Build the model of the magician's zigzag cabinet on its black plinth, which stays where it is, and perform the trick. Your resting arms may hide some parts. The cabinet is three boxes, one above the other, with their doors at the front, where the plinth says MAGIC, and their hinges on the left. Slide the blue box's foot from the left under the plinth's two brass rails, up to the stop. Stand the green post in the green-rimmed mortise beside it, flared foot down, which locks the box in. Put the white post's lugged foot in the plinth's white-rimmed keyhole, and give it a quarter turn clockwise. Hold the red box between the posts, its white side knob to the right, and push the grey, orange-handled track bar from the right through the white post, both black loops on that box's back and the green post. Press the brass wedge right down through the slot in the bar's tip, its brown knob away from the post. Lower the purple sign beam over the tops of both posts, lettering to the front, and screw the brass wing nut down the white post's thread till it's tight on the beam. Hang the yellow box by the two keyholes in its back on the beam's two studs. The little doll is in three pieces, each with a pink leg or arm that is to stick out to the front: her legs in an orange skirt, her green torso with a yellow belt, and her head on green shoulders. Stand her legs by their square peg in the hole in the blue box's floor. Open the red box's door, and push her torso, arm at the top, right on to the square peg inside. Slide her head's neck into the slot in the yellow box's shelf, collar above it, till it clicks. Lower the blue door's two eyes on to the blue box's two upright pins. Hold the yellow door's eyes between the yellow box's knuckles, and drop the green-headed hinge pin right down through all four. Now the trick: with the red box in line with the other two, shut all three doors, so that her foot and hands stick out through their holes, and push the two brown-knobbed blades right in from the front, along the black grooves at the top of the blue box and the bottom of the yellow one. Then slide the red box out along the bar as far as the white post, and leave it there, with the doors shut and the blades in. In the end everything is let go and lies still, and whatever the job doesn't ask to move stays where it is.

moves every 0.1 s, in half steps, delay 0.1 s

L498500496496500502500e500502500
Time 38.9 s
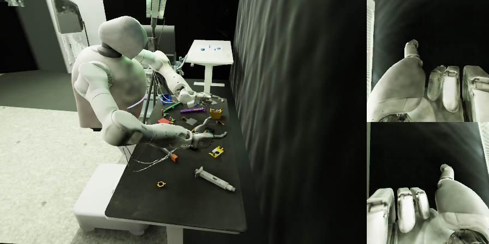C532 R543654490560486578429445544095e439616426 L549649556554489416576548543099e453612630

L493500488489502505500e497508497
L484502474479504511500e494516496
L480502463466504517500e492524492
L474498455454504520500e489532490
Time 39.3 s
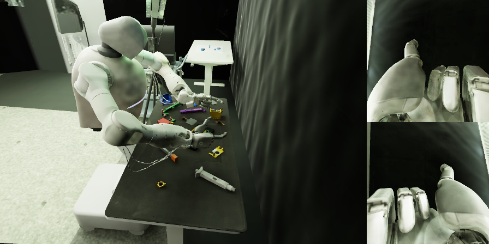C532 R543654490560486578429445544095e439616426 L547649553553482417574558535099e452614629

L468492453445504524500e482540488
L467486455435504526500e477544486
L467480460427502528500e471548484
L470472472421500528500e465552485
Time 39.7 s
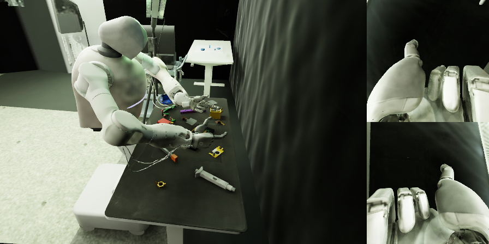C532 R543654490560486578429445544095e439616426 L541646544557456430561579501099e448623627

L474466490416496528500e458552483
L478466510409492527500e451554482
L483468536406486524500e444552481
L486476563406478524500e437550482
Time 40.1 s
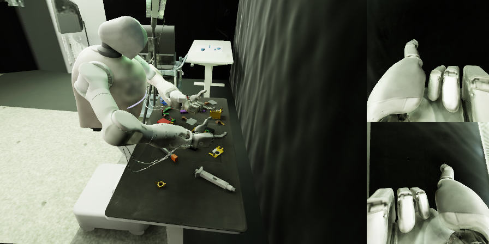C532 R543654490560486578429445544095e439616426 L537640544569436465548576456099e440633623

L486490589403472523500e430548480
L482506615404464520500e424542481
L473524634410458518500e420536481
L461542650413450516500e415530480
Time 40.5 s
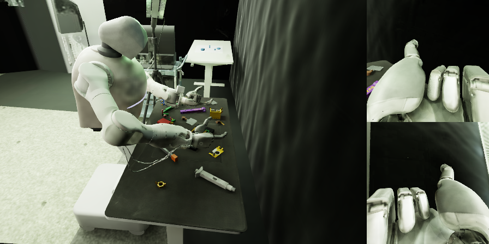C532 R543654490560486578429445544095e439616426 L533640569579450536555531422099e423644619

L446558657419444514500e415524480
L427572657425442513500e412516479
L408578654431440513500e411510482
L394580642440438513500e416502482
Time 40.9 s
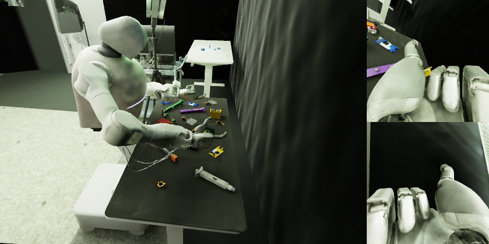C532 R543654490560486578429445544095e439616426 L519654603554495584584495446099e404648615

L381578628448438512500e420498482
L374570612455442511500e423492483
L375560594461446511500e430488485
L379552579469450509500e437486486
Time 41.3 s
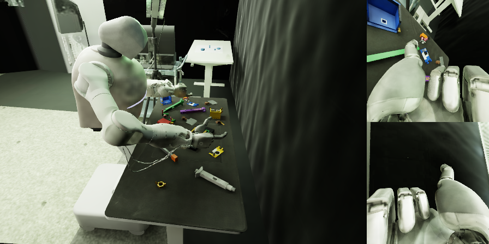C532 R543654490560486578429445544095e439616426 L492670629511533594599490492099e387647611

L388540562475456509500e446484486
L403530547480462509500e456486489
L421522534485470506500e466488491
L442514523491480504500e473490494
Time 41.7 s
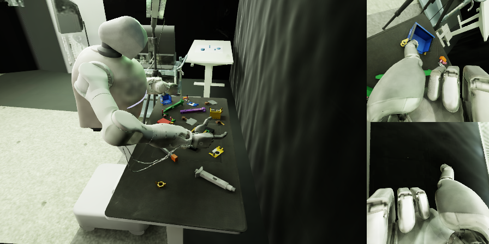C532 R543654490560486578429445544095e439616426 L469678641480549585597498524099e376645609

L468508512495488502500e485494496
L488502503e495498498
hold
hold
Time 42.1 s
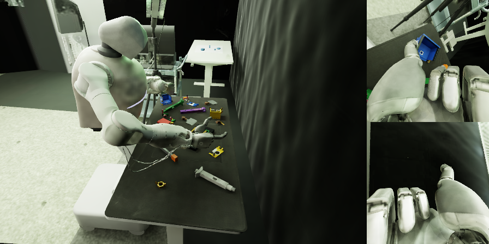C532 R543654490560486578429445544095e439616426 L463679643473552581595500532099e373643608

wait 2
L495510504
L491520510500502500500
L491518510
L491518508e488504464
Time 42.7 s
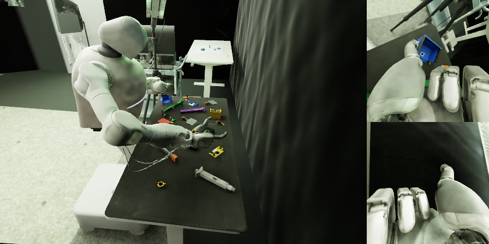C532 R543654490560486578429445544095e439616426 L462682644473552581595500531099e372643606

L491520510500502500500e488504462
L492518508
L494516511
L494520516
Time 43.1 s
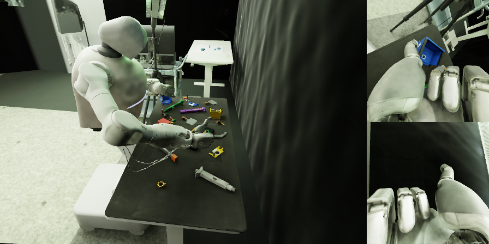C532 R543654490560486578429445544095e439616426 L460686646474552581595500530099e370644601

L495516513
L498506505
hold
L504504498500502500485
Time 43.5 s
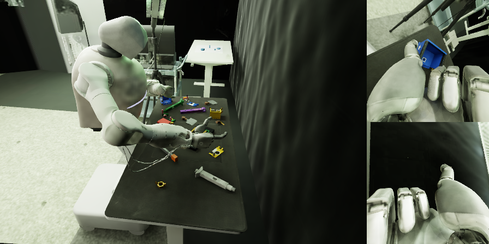C532 R543654490560486578429445544095e439616426 L459688648474552581595500530099e370644601

L507508495500502500485
L505506496500500500460
L502500499502500499460
L501498502502500499460
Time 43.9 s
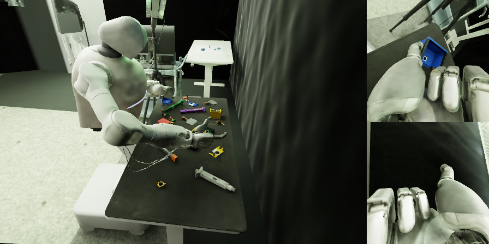C532 R543654490560486578429445544095e439616426 L460689648474552582595500530075e370644600

L501500502500500500460
L500500500500500500460
L500466500
L501434502
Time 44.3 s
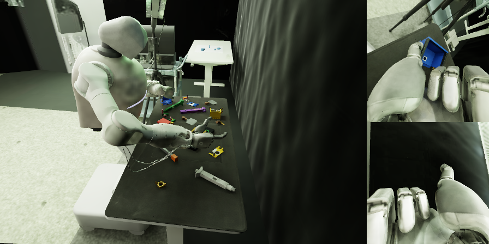C532 R543654490560486578429445544095e439616426 L460688648474552582595500530075e370644601

L501426502
L500426500
L501458502
L499490503
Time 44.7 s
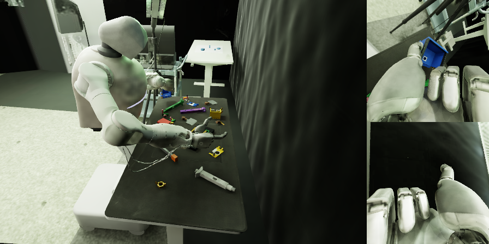C532 R543654490560486578429445544095e439616426 L460674648475552582595500530075e369641607

hold
hold
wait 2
L507500497499502498490e504502500
L529498485500508496490e512506503
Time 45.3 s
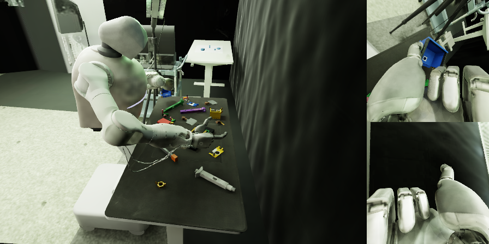C532 R543654490560486578429445544095e439616426 L460673648475552582596500530075e370641608

L555496472499518494490e523510507
L581492456500528489490e533514512
L604486437500536485490e543516514
L622476419503544481490e556518517
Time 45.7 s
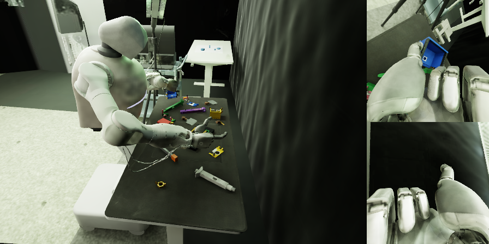C532 R543654490560486578429445544095e439616426 L475672640492553584599494513075e376644610

L632466398504550479490e565518519
L637454379505556476490e575514522
L636442357507562471490e583510525
L628430339509568470490e590504526
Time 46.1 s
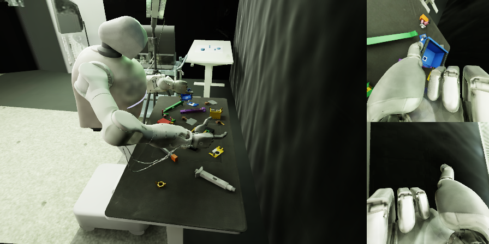C532 R543654490560486578429445544095e439616426 L504664616535549580594477473075e390647614

L613424324511570469490e594496526
L590422317512572468490e597488527
L567426314517574469490e598478529
L542436316519574470490e598468529
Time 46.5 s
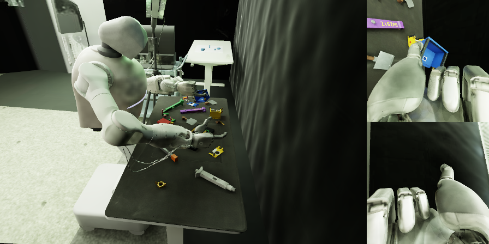C532 R543654490560486578429445544095e439616426 L527648576581529550558463427075e411645620

L515452325521574473490e594458531
L495468345523572477490e590448531
L481488371524568481490e583440529
L472510401527566486490e575432531
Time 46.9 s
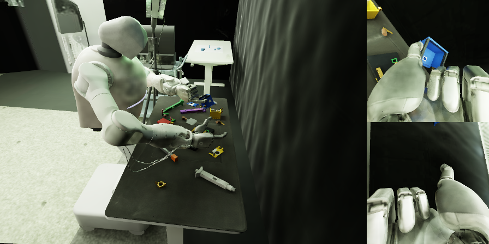C532 R543654490560486578429445544095e439616426 L530639539600507500502471404075e431636626

L468526431529562492490e566426530
L470540467529552496490e554422529
L475546498529546501490e545420528
L483548527529540507490e534420529
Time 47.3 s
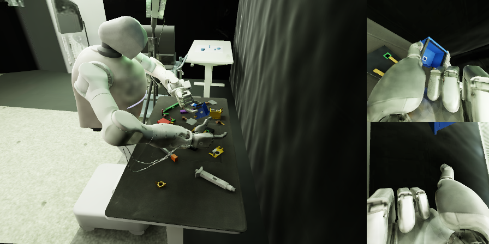C532 R543654490560486578429445544095e439616426 L523647526590508458458492409075e444620632

L490546552527532512490e523420527
L494538570525526513490e514424527
L497530584522520515490e505428526
L502522591519512518490e499436522
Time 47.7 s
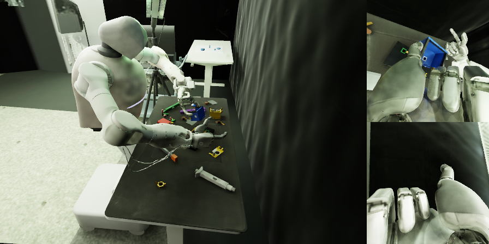C532 R543654490560486578429445544095e439616426 L519657538576526441438504422075e449604638

L503514592516506517490e494442520
L502506591514504516490e489448520
L502498584512502517490e488456516
L500494574506498515490e487464515
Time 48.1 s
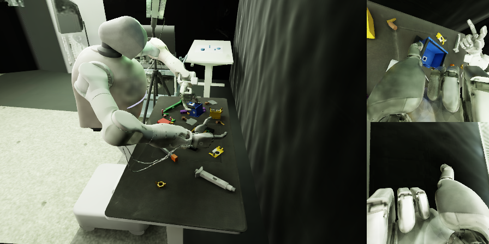C532 R543654490560486578429445544095e439616426 L519660557568543441433504426075e448592642

L499494564503498512490e486472513
L500494550505498511490e489478509
L500494535503498507490e492484506
L501496522e493490505
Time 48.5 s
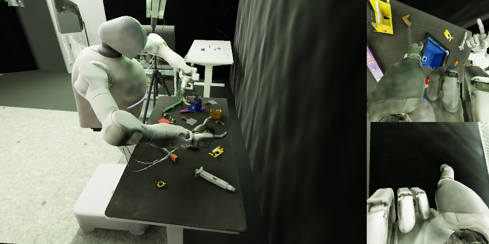C532 R543654490560486578429445544095e439616426 L518659570564551443433501425075e445586645

L500498509e496496502
hold
hold
hold
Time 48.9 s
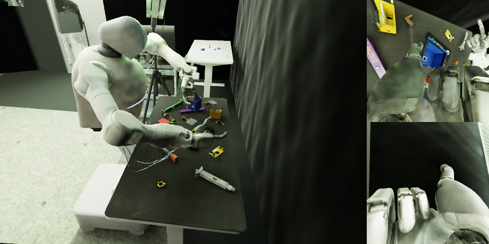C532 R543654490560486578429445544095e439616426 L518659572564552443434501425075e445585644

hold
L505506498e507502495
L521524489501498502490e526510480
L540546476e547522462
L550560461501500502490e561534445
L552566449e563540433
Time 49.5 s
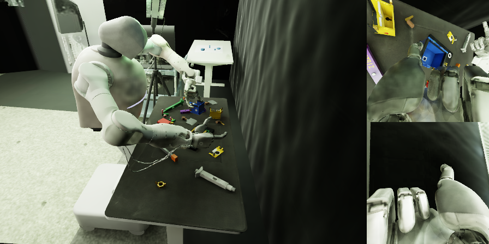C532 R543654490560486578429445544095e439616426 L525666569564553445435500424075e452588639

L545566439e558544427
L536560436e546544430
L524546444499502498490e532536443
L513528464e519522463
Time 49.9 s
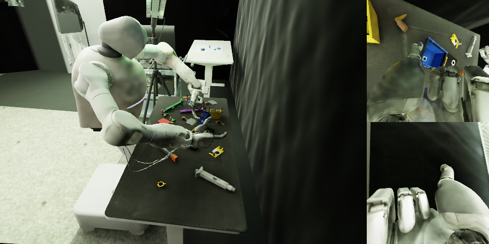C532 R543654490560486578429445544095e439616426 L534679557564553445434500424075e462597625

L504510485e507508486
hold
hold
hold
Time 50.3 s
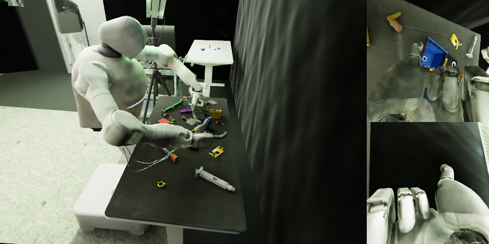C532 R543654490560486578429445544095e439616426 L535681554564552444434501425075e464599621

hold
L500504500
L497506499
L497506497
L499506498497500499490
L499506498e492518506
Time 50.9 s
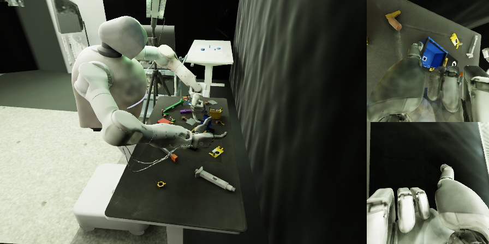C532 R543654490560486578429445544095e439616426 L535682553564552444434500425075e464600621

L497506499e490518507
L496508500
L497508499500498500490
L499506498
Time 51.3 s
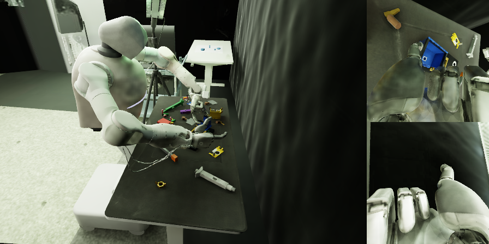C532 R543654490560486578429445544095e439616426 L534684553565551444434500425075e463603622

L500502500
hold
L498500501500500500514
L498500501500500500507
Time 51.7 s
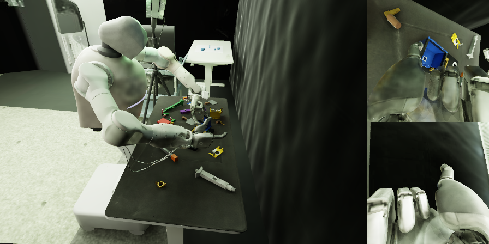C532 R543654490560486578429445544095e439616426 L534684553565551444435500424075e463603622

L500502500501500502505
hold
hold
hold
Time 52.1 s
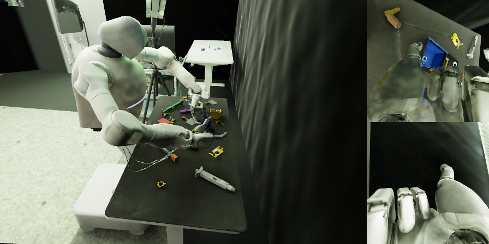C532 R543654490560486578429445544095e439616426 L534684553565552444435500424077e463603622

L503496501500500500516
L504494500500500500516
L504496500500500500508
hold
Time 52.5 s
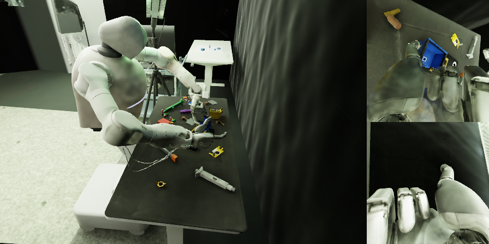C532 R543654490560486578429445544095e439616426 L535684553565551444435500424091e463603622

hold
hold
L498498496
L498498495
L498500495
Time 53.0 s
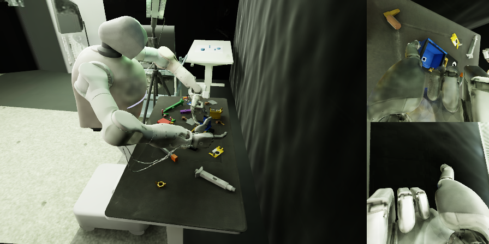C532 R543654490560486578429445544095e439616426 L535683552565552444435500424092e463603621

L498500495
L496500495
L498500495
L498500495
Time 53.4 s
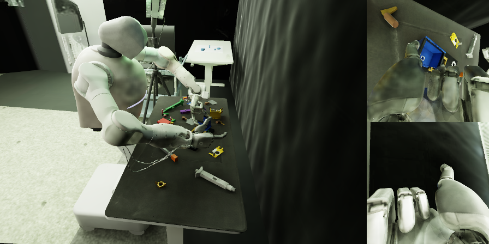C532 R543654490560486578429445544095e439616426 L534683551565552444435500424092e463603622

L498500495e493510505
L498500495e493512505
L494502496
L496500495
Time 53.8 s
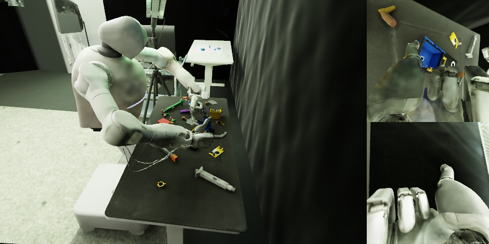C532 R543654490560486578429445544095e439616426 L533683550565551444435500424092e462604622

L498500495
L498500495
L498500495
L496500495
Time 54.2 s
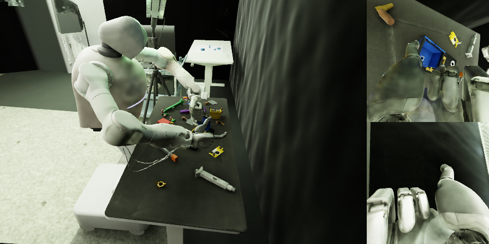C532 R543654490560486578429445544095e439616426 L532683549565552444435500424092e462604622

L496500495
L498500495
L498500495
L498500495
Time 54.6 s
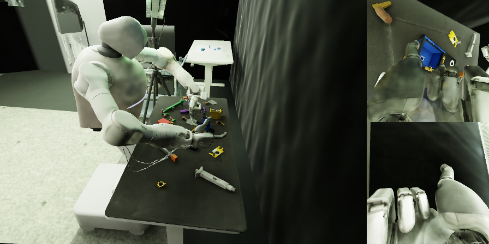C532 R543654490560486578429445544095e439616426 L531683548565552444435500424092e462604622

L497500493
L497500493
L496500495
L496500495
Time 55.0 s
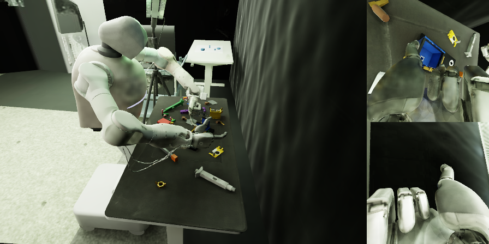C532 R543654490560486578429445544095e439616426 L531683546565552444435500424092e462604622

L498500495
L498500495
L498500495
L498500495
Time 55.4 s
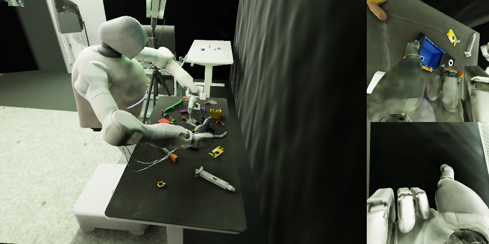C532 R543654490560486578429445544095e439616426 L530683545565552444435500424092e462604623

L495500493
L495500493
L498502495
L498500495
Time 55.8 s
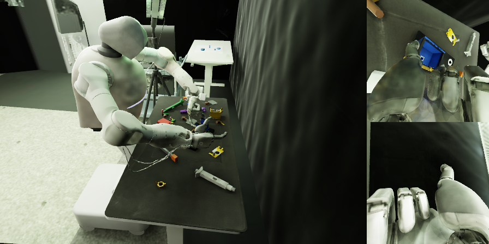C532 R543654490560486578429445544095e439616426 L529683544565551444435500424092e462604623

L496500495
L496500495
L498500495
L498500495
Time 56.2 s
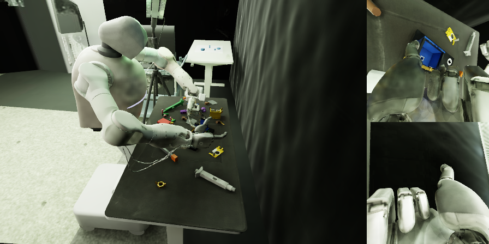C532 R543654490560486578429445544095e439616426 L528683543565552444435500424092e462604623

L498500495
L498502495
L495502493
L495500493
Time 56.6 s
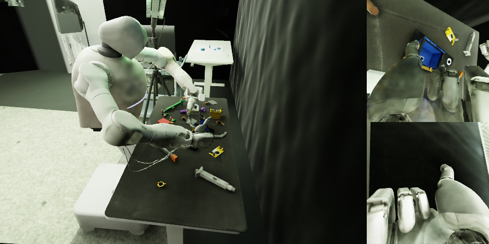C532 R543654490560486578429445544095e439616426 L528683542565551444435500424092e462604622

L498500495
L498500495
L495500493
L496500495
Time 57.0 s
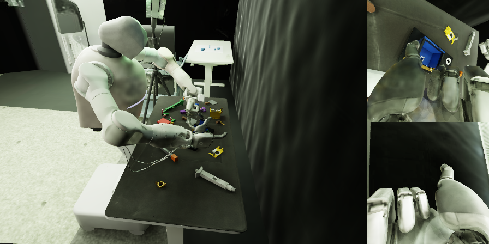C532 R543654490560486578429445544095e439616426 L527683540565551444435500424092e462604622

L498500495
L498500495
L497500493
L498500495
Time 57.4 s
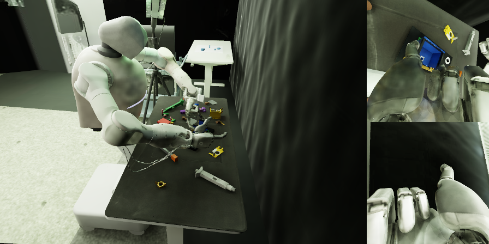C532 R543654490560486578429445544095e439616426 L526683539565551444435500424092e462604622

L496500495
L496502495
L498502495
L497500493
